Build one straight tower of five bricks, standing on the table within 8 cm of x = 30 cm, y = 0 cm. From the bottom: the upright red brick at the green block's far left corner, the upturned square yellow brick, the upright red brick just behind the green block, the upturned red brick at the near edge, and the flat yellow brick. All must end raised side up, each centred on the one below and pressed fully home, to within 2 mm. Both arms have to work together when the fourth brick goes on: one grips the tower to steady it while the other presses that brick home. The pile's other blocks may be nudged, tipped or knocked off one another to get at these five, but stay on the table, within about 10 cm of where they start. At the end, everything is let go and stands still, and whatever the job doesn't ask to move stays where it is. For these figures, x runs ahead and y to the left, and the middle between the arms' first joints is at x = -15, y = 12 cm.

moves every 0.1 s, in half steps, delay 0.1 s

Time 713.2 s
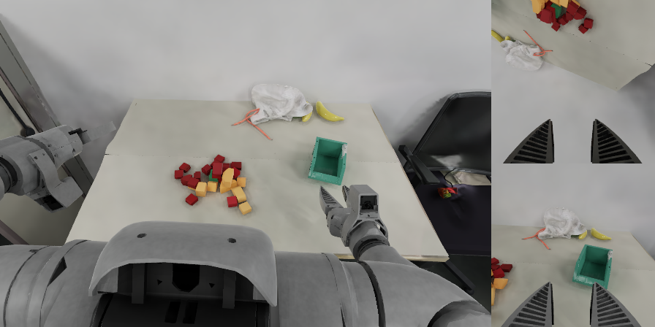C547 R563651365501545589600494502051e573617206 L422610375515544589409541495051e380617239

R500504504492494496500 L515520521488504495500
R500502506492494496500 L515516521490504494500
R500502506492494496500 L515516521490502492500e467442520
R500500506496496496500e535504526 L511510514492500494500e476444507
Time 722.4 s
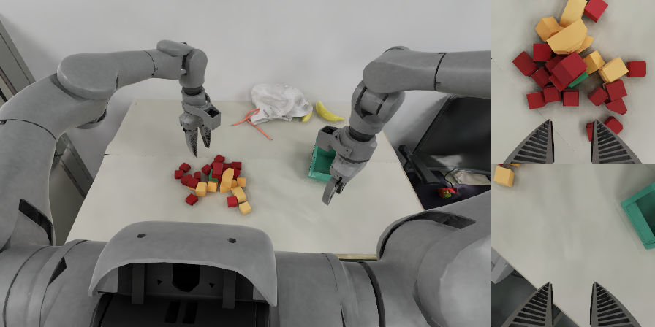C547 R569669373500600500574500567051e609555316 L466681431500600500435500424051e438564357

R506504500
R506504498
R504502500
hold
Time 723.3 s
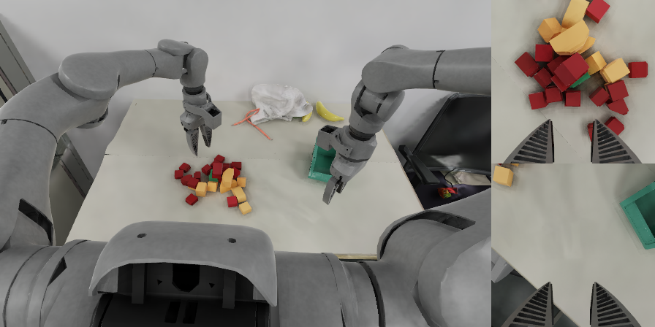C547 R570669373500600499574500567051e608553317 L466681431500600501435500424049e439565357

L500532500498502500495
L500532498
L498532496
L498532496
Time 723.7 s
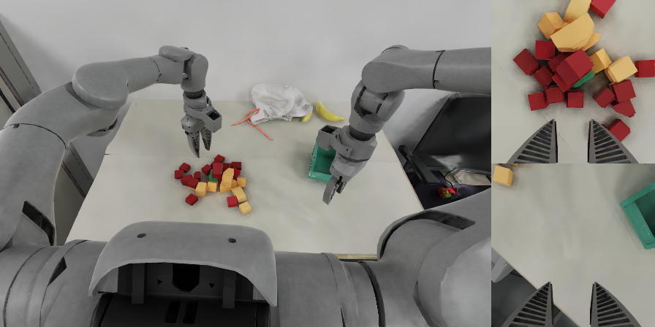C547 R570669373500600499574500567051e608553317 L466686432500600500435500424042e443569357

L500532498
L500532498
L500532498
L500532496
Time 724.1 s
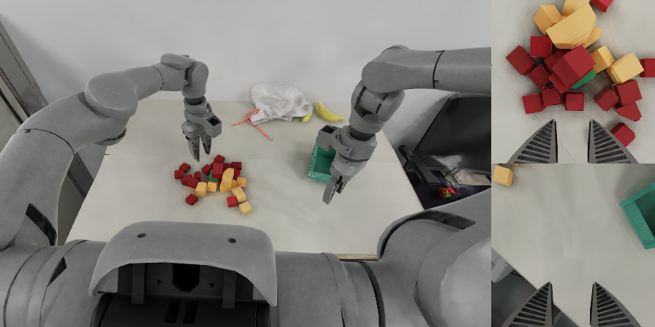C547 R570669373500600499574500567051e608553317 L466691432500600500435500424042e445574357

L500532496
L500532496
L502530496
L502524496
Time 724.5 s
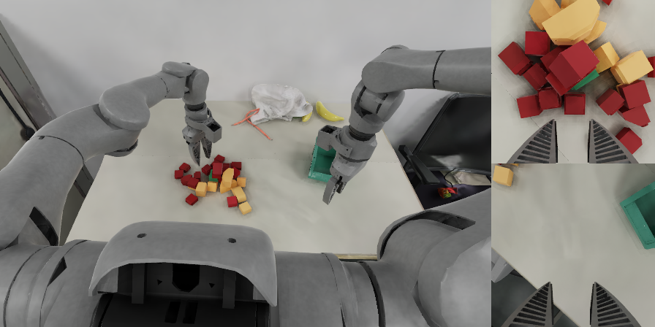C547 R570669373500600499574500567051e608553317 L466697432500600501435501424042e450580356

L500522496
L500520496
L500520496
L498520498
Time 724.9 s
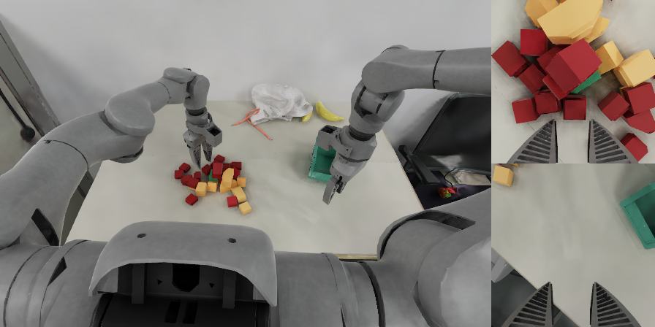C547 R570669373500600499574500567051e608553317 L466700432500600501435501424042e452583355

L498522498
L496522500
L496516500
L496512498
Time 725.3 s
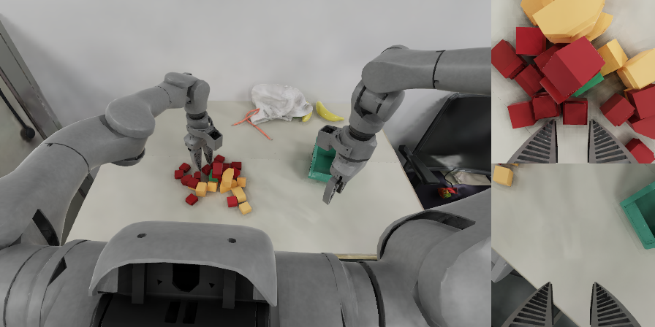C547 R570669373500600499574500567051e608553317 L467703432501600502435502424042e451584355

L500508498
L504506494
L504504492
L504504490
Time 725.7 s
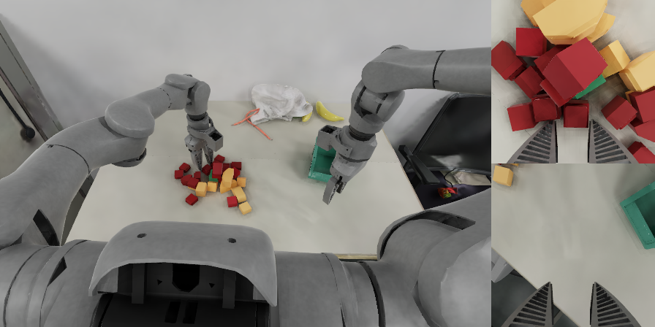C547 R570669373500600499574500567051e608553317 L467704432501600502435502424042e451585355

L502504492496502502460
L498504494496502502460
L496504496496502502471
L496504496496502502471
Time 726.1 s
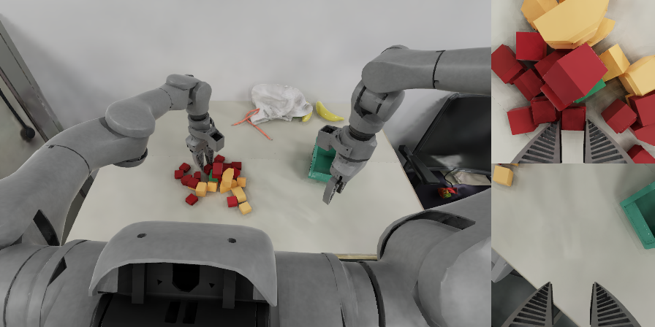C547 R570669373500600499574500567051e608553317 L468704431501600502435502424030e451585355

L496504496498502502471
L498492498
L498478498
L500470500
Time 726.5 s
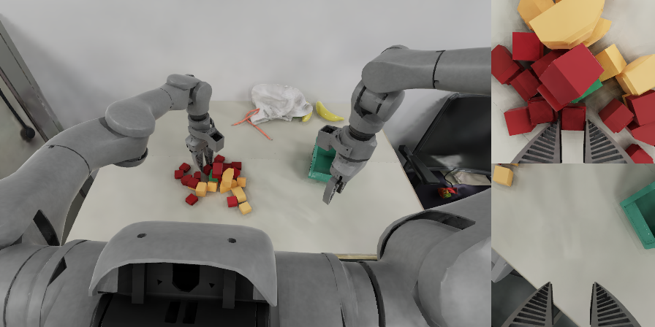C547 R570669373500600499574500567051e608553317 L467704430499600501435500424030e451584355

L502476502
L504476502
L500472502
L498466504e448458510
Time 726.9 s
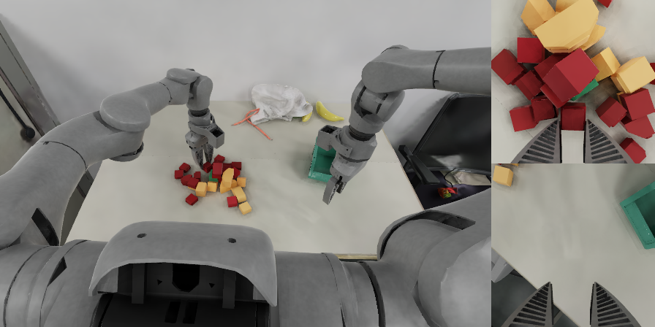C547 R570669373500600499574500567051e608553317 L468700430499600500434499425030e448581356

L498472506e478476505
L502472508
L504468506
L502466506
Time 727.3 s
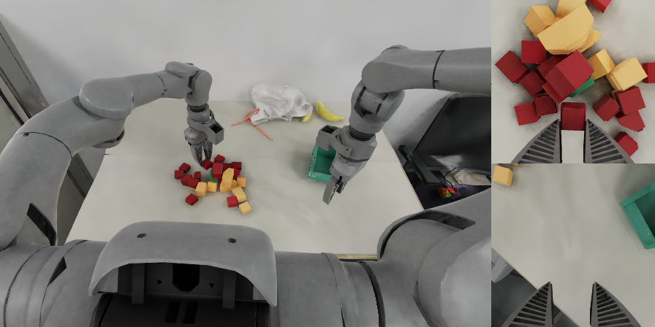C547 R570669373500600499574500567051e608553317 L467695430499600500434499425030e442575357

L500476504
L500478502
L502472500
L502466502
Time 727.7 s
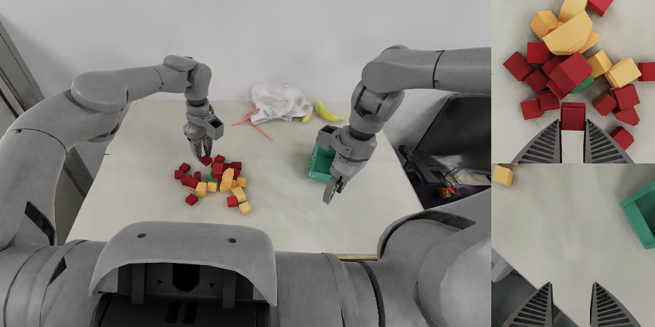C547 R570669373500600499574500567051e608553317 L467690430499600501434500425030e440571357

L502476502e506482498
L502476502e508482498
L506466508
L508464506
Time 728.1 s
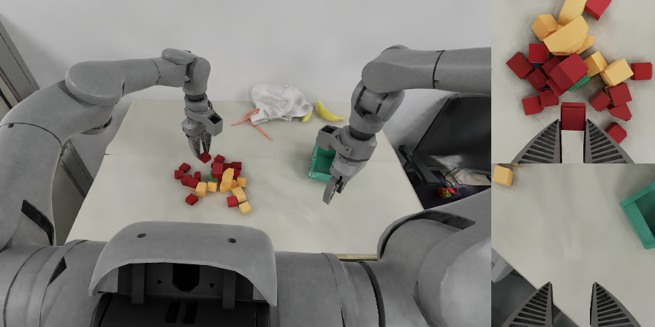C547 R570669373500600499574500567051e608553317 L467685430499600500435500424030e440567357

L502476502
L502476502
L502472500
L504466502e508476496
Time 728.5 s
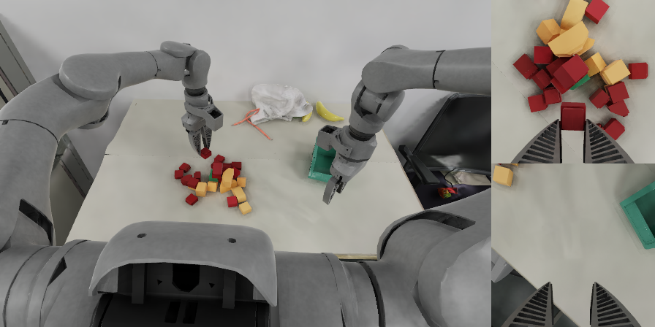C547 R570669373500600499574500567051e608553317 L467681430499600501434500425030e439564357

L504476502e514482497
L506470508
L506468506
L504466502
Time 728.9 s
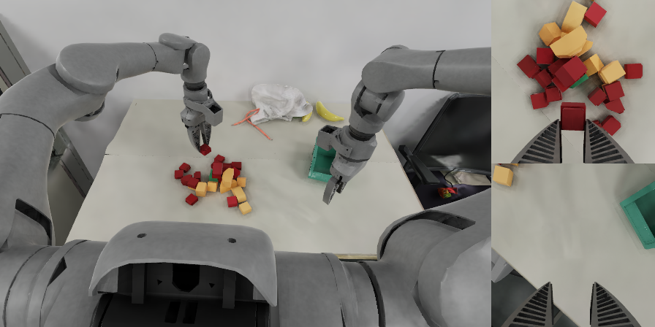C547 R570669373500600499574500567051e608553317 L467676430499600501434500424030e440560356

L504476500
L504488502
L504496502e512498499
L504496500e512500499
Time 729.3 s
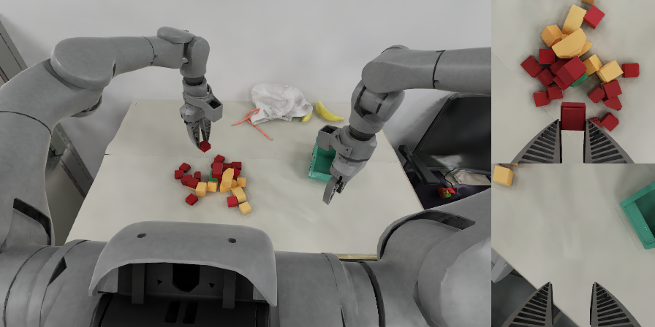C547 R570669373500600499574500567051e608553317 L467673430499600500434499424030e439558356

L508492506
L508494504
hold
hold
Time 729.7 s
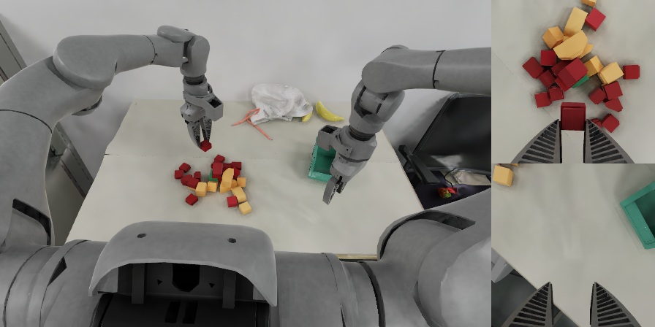C547 R570669373500600499574500567051e608553317 L468672430500600501434500424030e440557356

hold
hold
hold
hold
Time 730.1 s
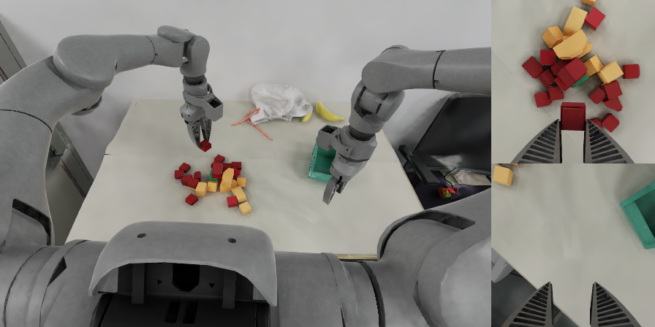C547 R570669373500600499574500567051e608553317 L467672430499600501434500425030e441557356

hold
L524506493500502498490e508502500
L589522468500508496490e528500497
L661544428500516494490e554496491
L703564384498522494490e573492485
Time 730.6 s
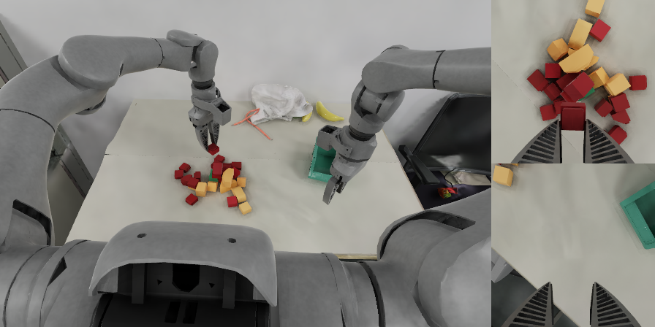C547 R570669373500600499574500567051e608553317 L480675426502600501432502427030e445557355

L697578345498524498490e583492478
L664584320498524502490e583490472
L614580323500522506490e577492470
L565566353502518508490e561494473
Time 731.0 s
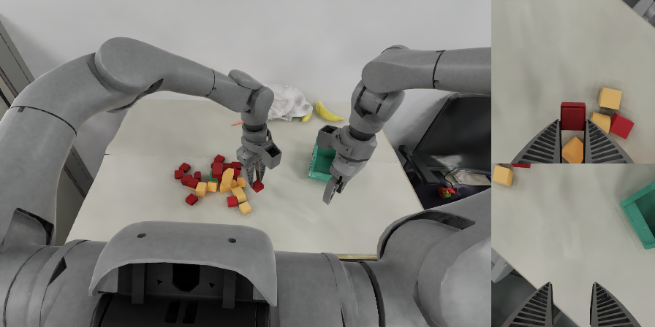C547 R570669373500600499574500567051e608553317 L516691396504600499421503438030e459556351

L528542407502512508490e539498482
L506516462500506504490e518500491
L500504492
hold
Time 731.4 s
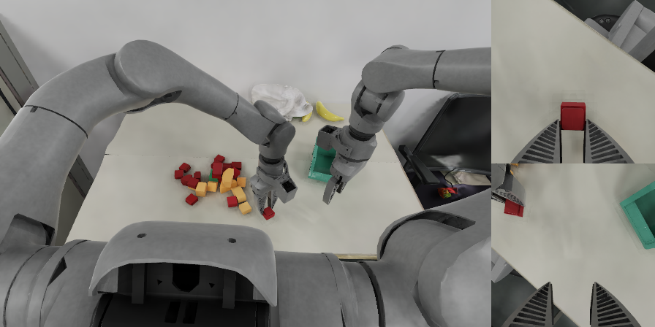C547 R570669373500600499574500567051e608553317 L522698380501600500417501444030e466555348

hold
hold
L500510498
L500520500
L500524500
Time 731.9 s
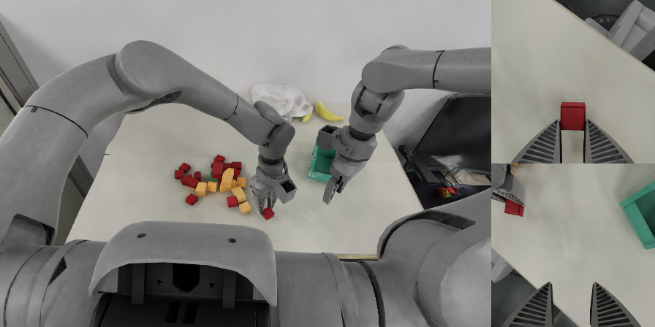C547 R570669373500600499574500567051e608553317 L522699380501600500417501444030e467556348

L500522500
L500518502
L500514502e488520511
L500512502e486518511
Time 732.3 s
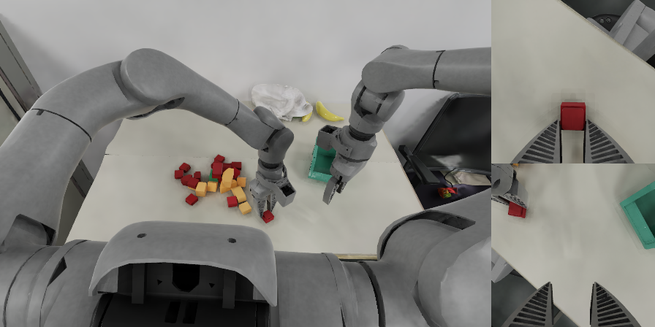C547 R570669373500600499574500567051e608553317 L523703380501600500417501444030e467559348

L494512498
L494508500
L496504504
L496504504
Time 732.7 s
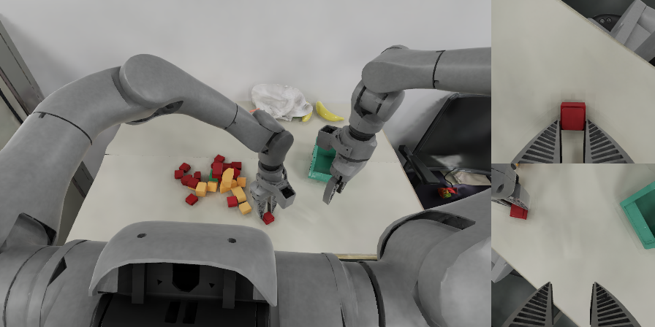C547 R570669373500600499574500567051e608553317 L523704379502600499417501444030e466561349

L496504504
L496502504502500502523e488510507
L496502504502500502523e486510509
L494504498500500502522
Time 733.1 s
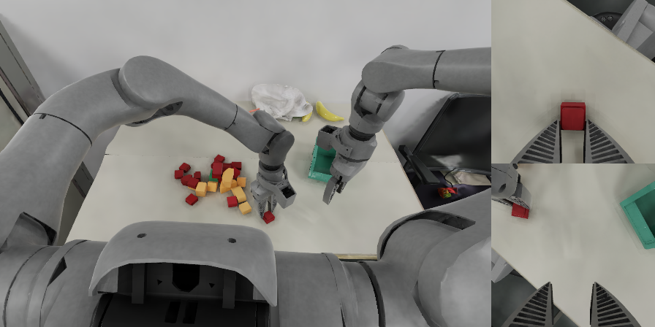C547 R570669373500600499574500567051e608553317 L523704380501600500417501445030e465562350

L494502500500500500505
L498488500
L500474502
L502468502
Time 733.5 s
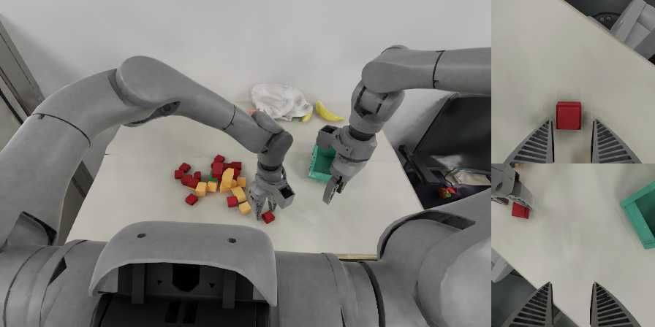C547 R570669373500600499574500567051e608553317 L522704380501600500417501445051e464561350

L500476502
L500474502
L500470500
L500468502
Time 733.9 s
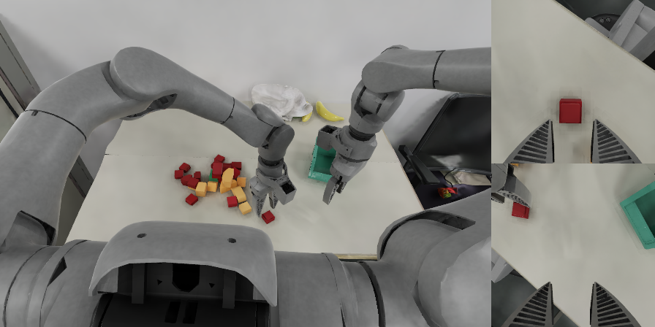C547 R570669373500600499574500567051e608553317 L522699380501600500417501445051e463558350

L498476502
L500486500
L500494500
hold
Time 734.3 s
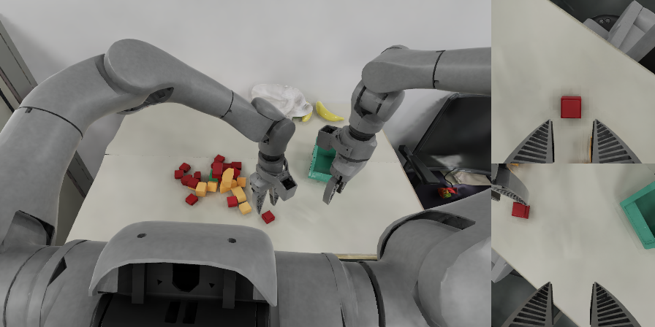C547 R570669373500600499574500567051e608553317 L522695380501600500417501445051e461555350

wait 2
L465498514500506502500e478492507
L399500533502516502500e437478517
L383500533500518502500e423472518
L439494519500508500500e454484508
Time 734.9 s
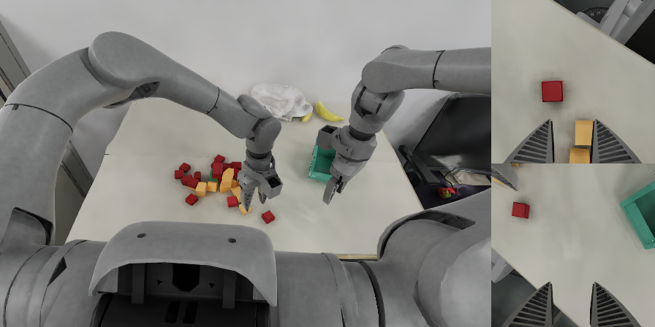C547 R570669373500600499574500567051e608553317 L510695383500600500413500450051e456553352

L488496507
hold
L502498506
L502498506
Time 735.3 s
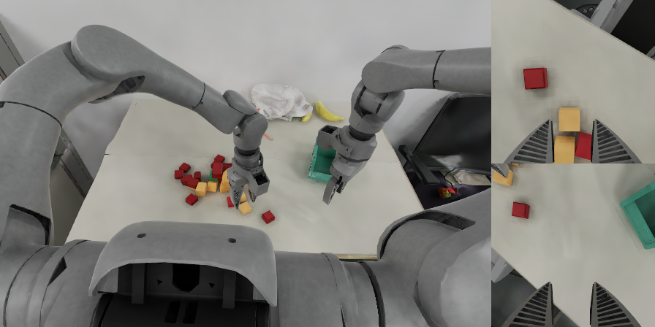C547 R570669373500600499574500567051e608553317 L505695384499600499412499452051e451551352

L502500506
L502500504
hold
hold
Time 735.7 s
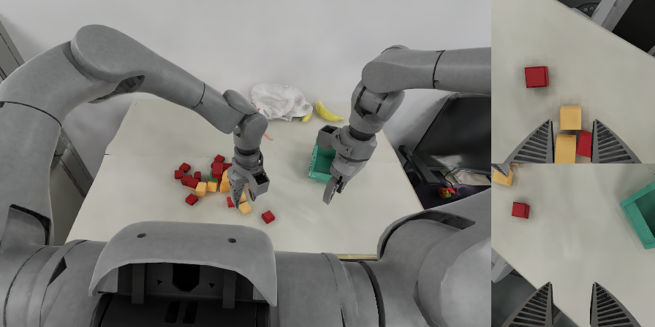C547 R570669373500600499574500567051e608553317 L505695385500600500412500452051e451551352

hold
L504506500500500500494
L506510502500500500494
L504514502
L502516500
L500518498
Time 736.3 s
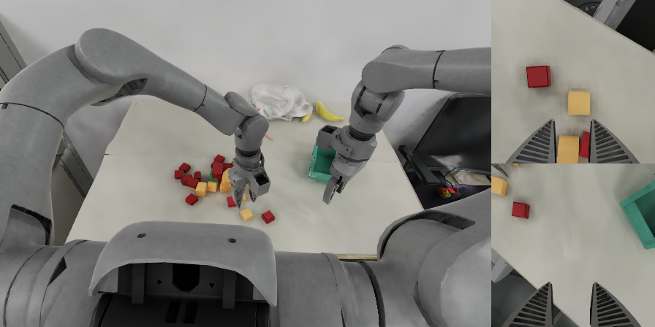C547 R570669373500600499574500567051e608553317 L506697385500600501412500452045e452553353

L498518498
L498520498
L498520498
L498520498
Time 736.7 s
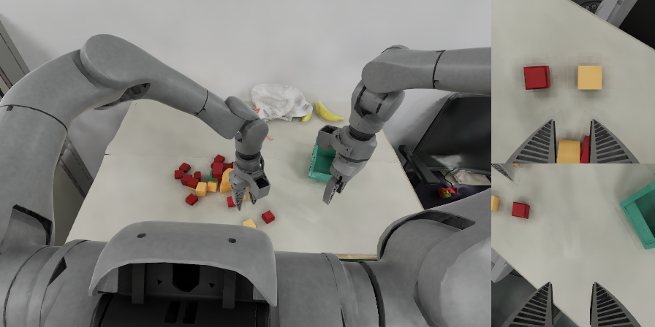C547 R570669373500600499574500567051e608553317 L506700385500600501412500452045e453555353

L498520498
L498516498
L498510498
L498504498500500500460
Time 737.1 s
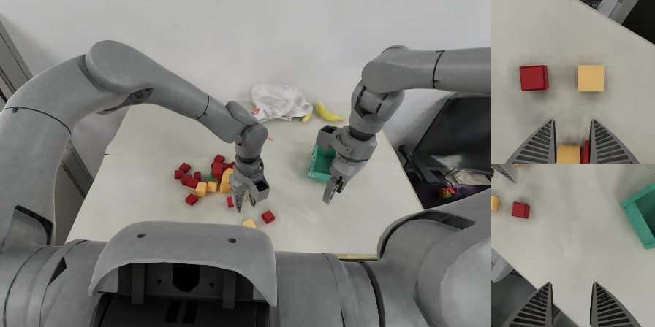C547 R570669373500600499574500567051e608553317 L506703385500600501412500452045e453557353

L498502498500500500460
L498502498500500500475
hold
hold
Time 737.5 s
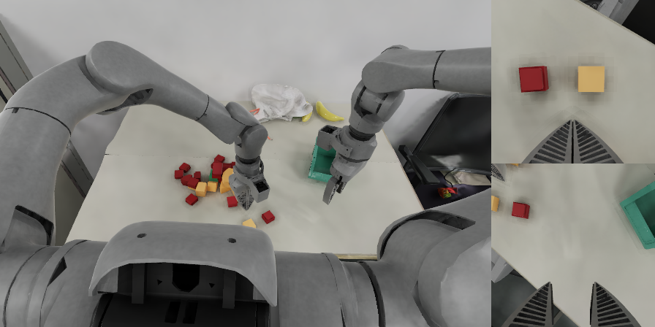C547 R570669373500600499574500567051e608553317 L506703385500600500412500452000e453557353

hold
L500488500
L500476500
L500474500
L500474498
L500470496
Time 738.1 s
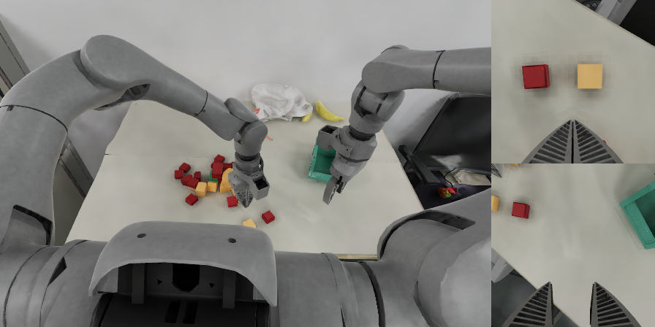C547 R570669373500600499574500567051e608553317 L506700385500600501412501452000e452555353

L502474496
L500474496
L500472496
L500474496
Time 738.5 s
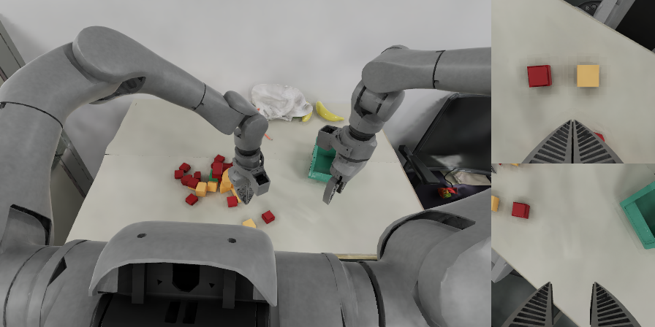C547 R570669373500600499574500567051e608553317 L506695385500600501412501452000e451552352

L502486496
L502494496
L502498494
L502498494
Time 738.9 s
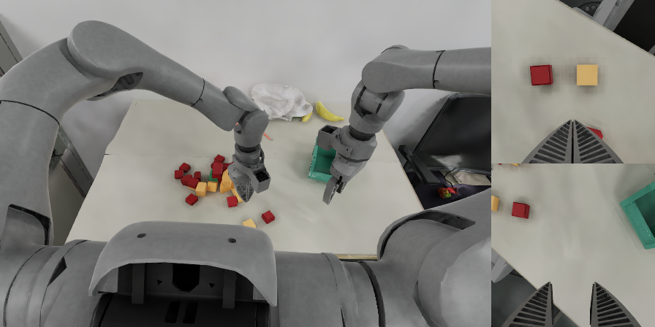C547 R570669373500600499574500567051e608553317 L506692385500600501412501452000e451550352

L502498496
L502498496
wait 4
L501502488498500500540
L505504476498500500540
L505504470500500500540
